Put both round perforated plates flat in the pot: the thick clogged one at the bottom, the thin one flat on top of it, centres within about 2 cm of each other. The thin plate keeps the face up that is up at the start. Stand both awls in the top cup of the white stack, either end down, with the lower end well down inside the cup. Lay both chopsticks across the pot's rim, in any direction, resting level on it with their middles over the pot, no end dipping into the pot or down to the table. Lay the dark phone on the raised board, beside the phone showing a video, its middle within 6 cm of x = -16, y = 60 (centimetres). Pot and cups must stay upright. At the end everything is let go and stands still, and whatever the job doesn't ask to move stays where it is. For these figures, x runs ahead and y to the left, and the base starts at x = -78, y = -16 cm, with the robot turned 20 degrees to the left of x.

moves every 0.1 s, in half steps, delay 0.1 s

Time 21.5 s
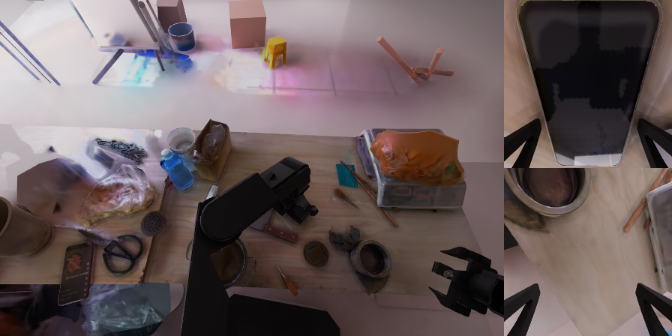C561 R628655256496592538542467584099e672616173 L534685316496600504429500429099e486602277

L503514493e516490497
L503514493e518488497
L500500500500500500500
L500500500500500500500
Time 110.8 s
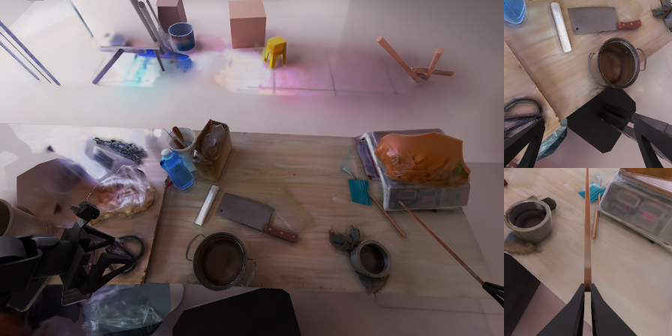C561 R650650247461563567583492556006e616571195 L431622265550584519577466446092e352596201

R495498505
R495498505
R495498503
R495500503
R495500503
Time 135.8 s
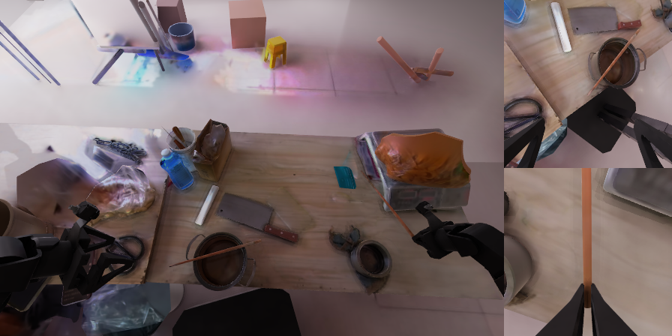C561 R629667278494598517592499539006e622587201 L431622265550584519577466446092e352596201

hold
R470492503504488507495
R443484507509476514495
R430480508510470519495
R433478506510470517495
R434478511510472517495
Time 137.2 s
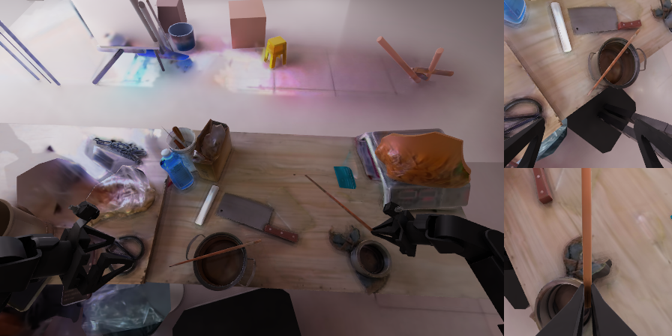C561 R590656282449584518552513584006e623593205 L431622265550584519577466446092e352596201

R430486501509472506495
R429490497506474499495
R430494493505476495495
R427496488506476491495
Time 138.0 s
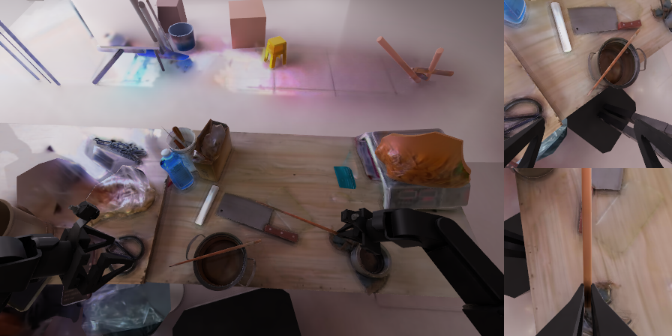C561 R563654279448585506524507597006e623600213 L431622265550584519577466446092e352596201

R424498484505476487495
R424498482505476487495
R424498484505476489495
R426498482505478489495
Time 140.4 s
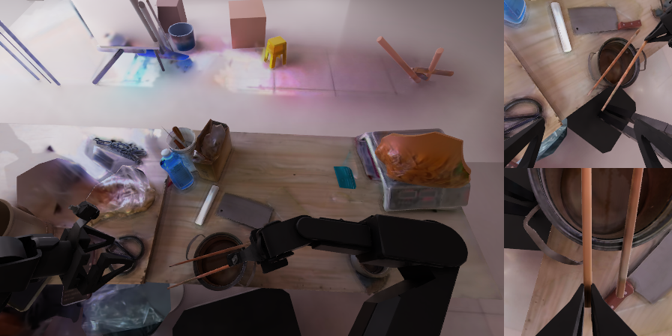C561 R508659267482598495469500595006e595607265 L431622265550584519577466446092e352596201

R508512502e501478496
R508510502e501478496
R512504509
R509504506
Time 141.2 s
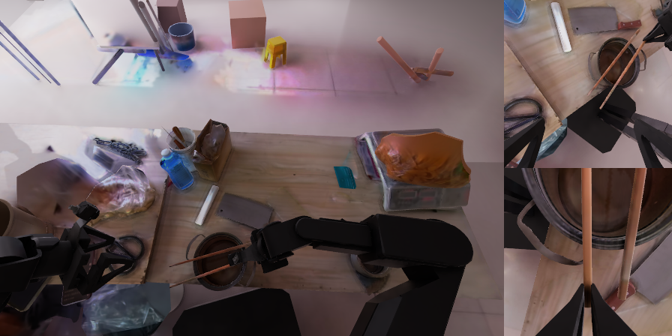C561 R509661267483598494470500595006e594604265 L431622265550584519577466446092e352596201

hold
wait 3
R500500500500500500515
R500500500500500500515
R500500500500500500513
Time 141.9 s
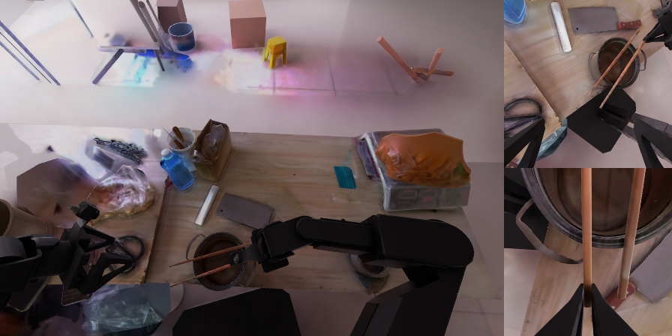C561 R509661267483598495470500595013e595604265 L431622265550584519577466446092e352596201

Re496470499
R504466499e500448490
R514430503
R524418504501496504500
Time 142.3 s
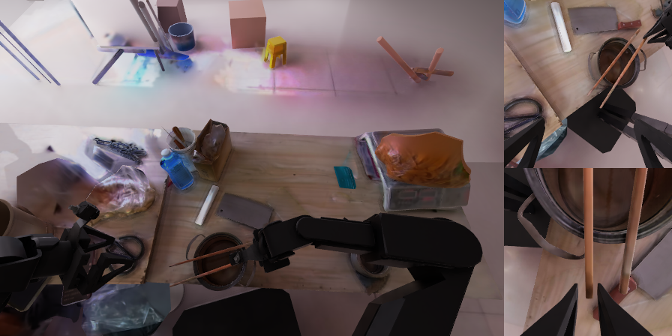C561 R510658267485599494470501595019e595600264 L431622265550584519577466446092e352596201

R541428502501494504500
R552430506501498504500e544452439
R551428510503498505500e538448437
R532456512
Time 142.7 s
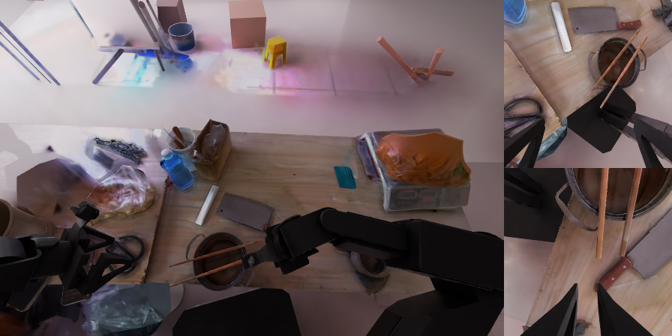C561 R519644266484599494464500593019e601592256 L431622265550584519577466446092e352596201

R508486508
hold
R496500499
R496500499
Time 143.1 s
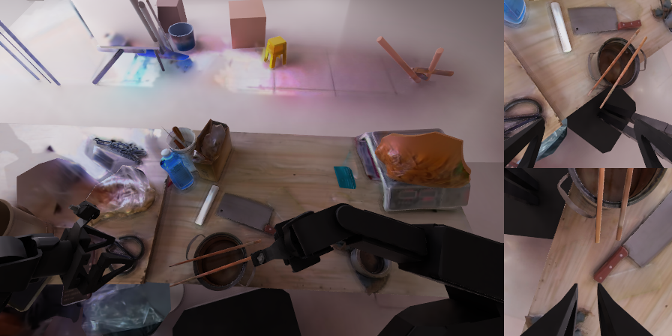C561 R522641267483599496465498594019e604589251 L431622265550584519577466446092e352596201

R494500499
R496498499
R496498501
R498496501
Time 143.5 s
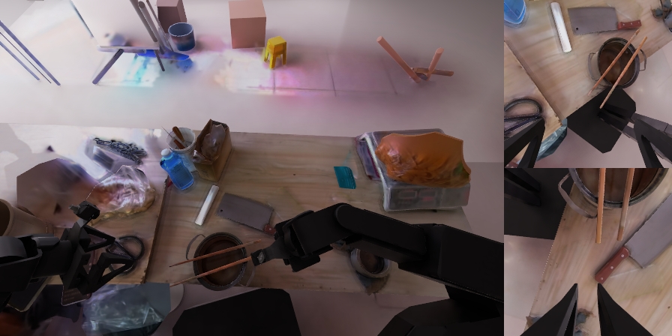C561 R522641267483598495465499594019e604589251 L431622265550584519577466446092e352596201

R498498500
R498498500
hold
hold
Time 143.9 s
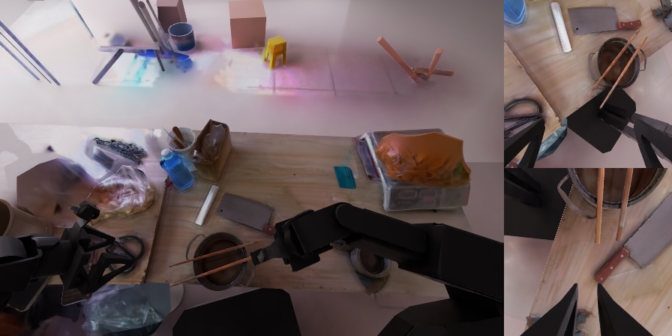C561 R522641267483598495465499594019e604589251 L431622265550584519577466446092e352596201

hold
hold
hold
hold
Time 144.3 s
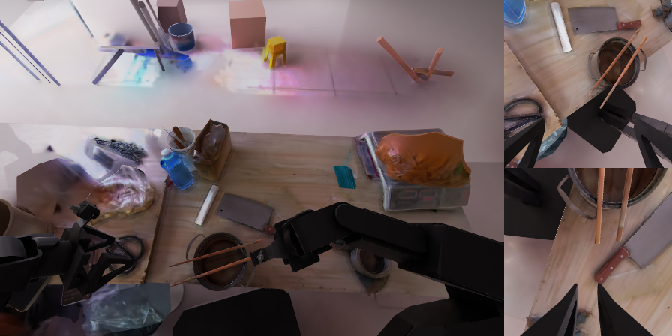C561 R522641267483598495465499594019e604589251 L431622265550584519577466446092e352596201

hold
hold
hold
hold
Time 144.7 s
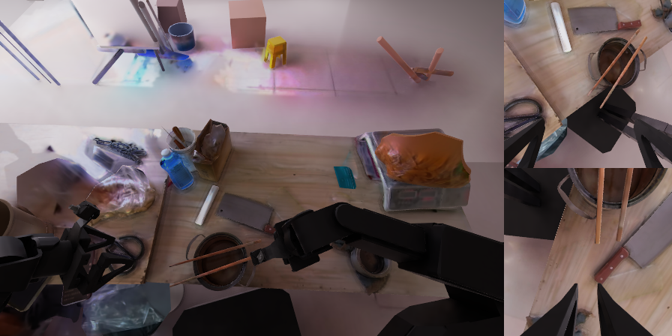C561 R522641267483598495465499594019e604589251 L431622265550584519577466446092e352596201

hold
hold
hold
hold
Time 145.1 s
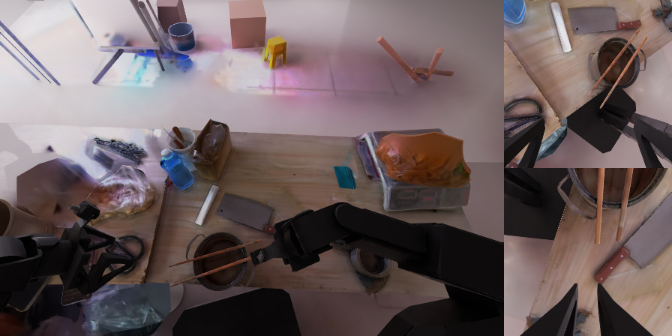C561 R522641267483598495465499594019e604589251 L431622265550584519577466446092e352596201

done
